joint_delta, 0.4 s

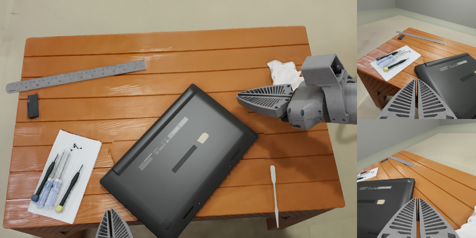R joints -14 -19 -21 -65 4 -40 56, 679 -37 46, 37 71 -60, 78 -59 -22, 3. L joints 84 -1 2 -146 -32 53 40, 449 247 45, 76 18 -62, 35 -92 16, 3. Camera 397 142 675, 36 -5 -93, -7 -100 3

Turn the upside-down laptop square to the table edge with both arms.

R476506500502499518486501 L496506519542519458490501
